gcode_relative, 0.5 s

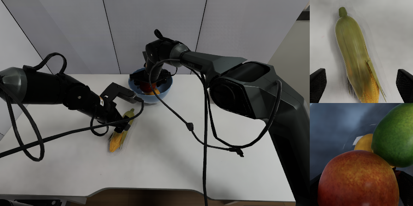R 473 28 95, 33 21 -92, 26 -96 -13, 82. L 278 123 103, 30 -20 -94, -55 -83 0, 84. Camera -1 -20 523, 65 3 -76, 2 -100 -2

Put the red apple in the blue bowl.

T1 G91 G1 X-2.4 Y-6.6 Z20.6 A0.2 B-0.2 C-0.4 S96.0
T2 G91 G1 X0.0 Y0.0 Z0.0 A0.0 B0.0 C0.0 S84.3
